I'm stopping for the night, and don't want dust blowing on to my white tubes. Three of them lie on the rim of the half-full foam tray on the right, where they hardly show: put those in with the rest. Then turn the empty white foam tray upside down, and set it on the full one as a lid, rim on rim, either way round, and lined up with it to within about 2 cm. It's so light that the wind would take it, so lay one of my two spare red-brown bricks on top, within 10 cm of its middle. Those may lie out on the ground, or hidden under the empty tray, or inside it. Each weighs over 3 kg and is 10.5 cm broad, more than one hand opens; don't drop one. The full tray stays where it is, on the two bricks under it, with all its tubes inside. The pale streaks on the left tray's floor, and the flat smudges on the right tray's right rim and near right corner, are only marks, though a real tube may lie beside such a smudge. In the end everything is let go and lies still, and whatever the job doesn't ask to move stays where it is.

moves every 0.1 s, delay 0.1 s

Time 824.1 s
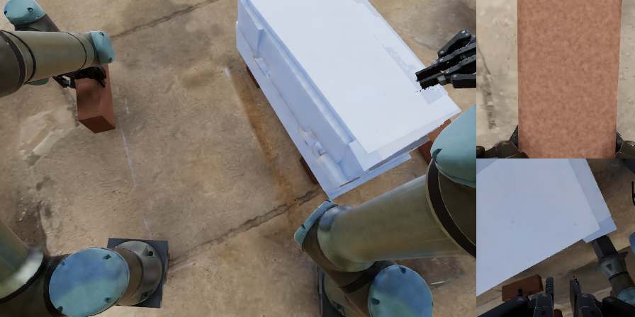C572 R586620330425565488496477403019 L374700382500600499597500525077

L542460512
L542458513
L543457514
L543458514501499500490
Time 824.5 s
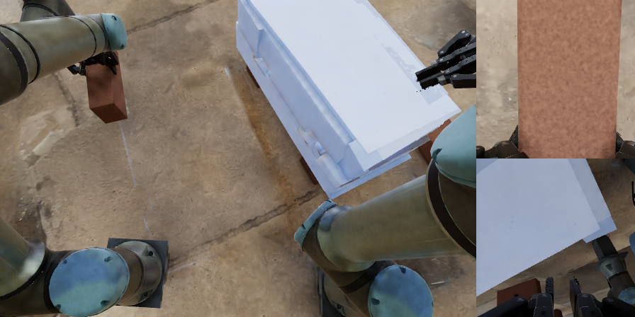C572 R586620330425565488496477403019 L389687385500600499597500526077

L543458514
L543458513
L543458513
L544459512501499500490
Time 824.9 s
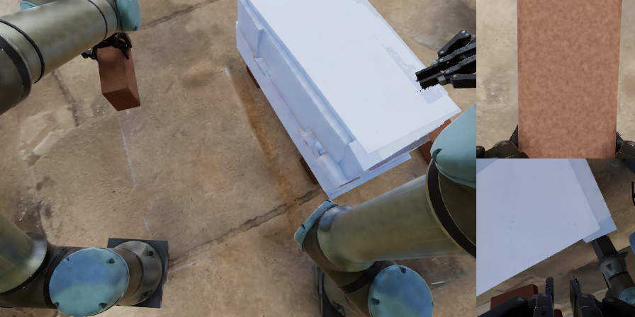C572 R586620330425565488496477403019 L404673389500600499596501527077

L544459512
L545460511
L546460511502499500490
L547461510
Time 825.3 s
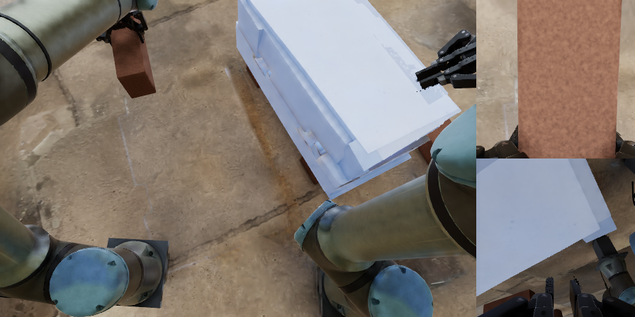C572 R586620330425565488496477403019 L420661392499600498596501528077

L547461509
L547462508501499499490
L548463507
L549464506
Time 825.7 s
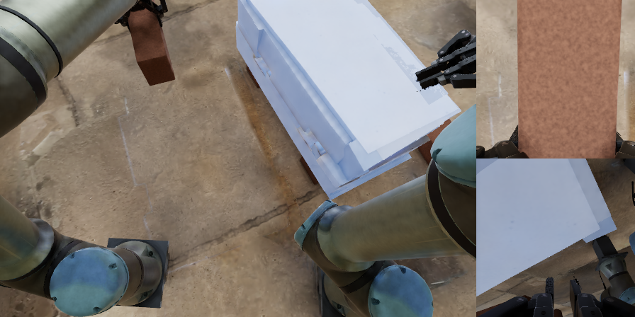C572 R586620330425565488496477403019 L435650394500600498596501529077

L550464505502499500490
L551466504
L551467503
L551469502501499500490
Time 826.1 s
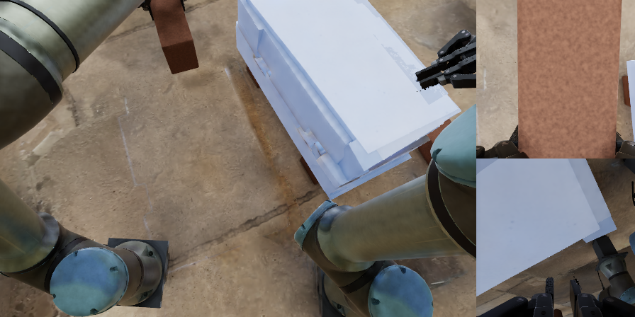C572 R586620330425565488496477403019 L455638396500600499595501530077

L552472500501498500490
L554475498
L554476497501498499490
L554478496
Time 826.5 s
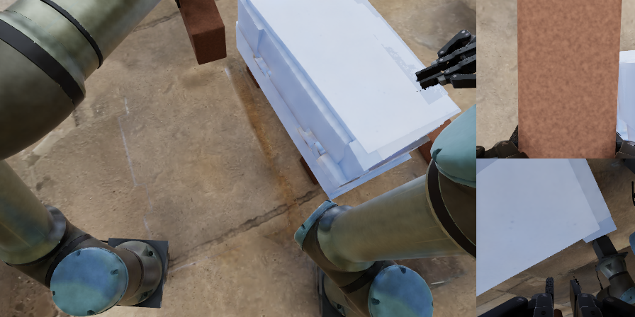C572 R586620330425565488496477403019 L472630395499600499595501532077

L555479495500498499490
L556482492500498500490
L556484491501497500490
L556488488
